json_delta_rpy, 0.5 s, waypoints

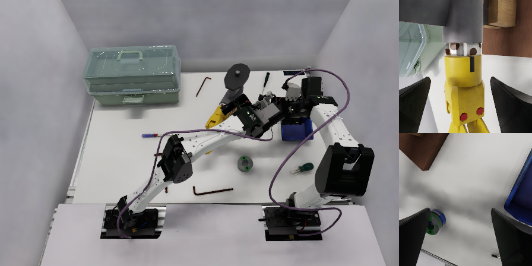R 347 -268 142, 47 38 -80, 16 -93 -34, 81. L 353 -78 188, 84 19 -51, -33 -58 -75, 81. Camera -167 25 946, 50 2 -87, -1 -100 -2

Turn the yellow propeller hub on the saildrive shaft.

{"right": {"position": {"x": 0.1, "y": 0.0, "z": 0.1}}, "left": {"position": {"x": 17.6, "y": 24.9, "z": -21.0}, "rotation": {"roll": -1.7, "pitch": 0.1, "yaw": 0.8}}}
